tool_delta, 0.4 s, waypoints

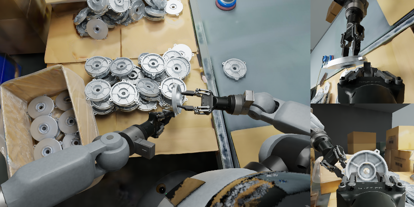R 92 743 325, -99 0 10, 10 0 99, 49. L 56 768 275, 60 56 57, -3 73 -69, 19. Camera 983, 0 92 38, 100 0 0

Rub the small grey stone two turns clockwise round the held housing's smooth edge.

R501499501500500500456 L484497545499500500481
